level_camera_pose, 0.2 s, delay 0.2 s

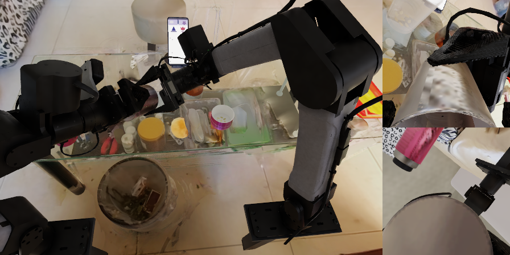R -107 422 363, -89 19 -42, 45 56 -70, 67. L -123 394 334, 49 50 72, 75 -66 -5, 94. Camera 572, 3 83 56, 100 -3 0
R473605341411519458545556430067 L469599334549550572575434495094

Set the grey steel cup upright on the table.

R473605341411519457545556430026 L469599334549550572575434495090
